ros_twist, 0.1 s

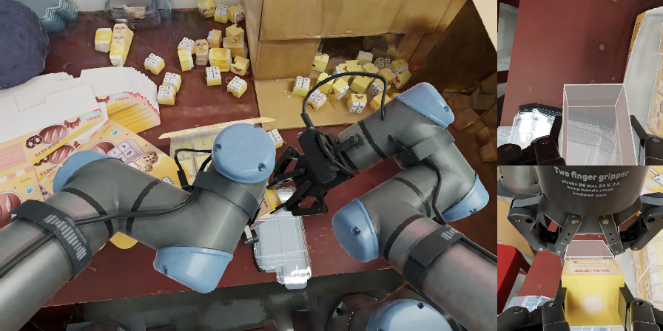R 257 -89 179, -18 71 -68, 97 25 0, 40. L 239 -19 119, 0 2 -100, 97 25 0, 52. Camera 72 3 747, 42 -9 -90, -10 -99 5

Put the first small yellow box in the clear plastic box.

right_twist: {linear: {x: -0.009, y: 0.038, z: -0.027}, angular: {x: 0.00, y: 0.00, z: 0.00}}
right_gripper: {position: 0.000}
left_twist: {linear: {x: 0.000, y: 0.000, z: 0.000}, angular: {x: 0.00, y: 0.00, z: 0.00}}
left_gripper: {position: 0.011}
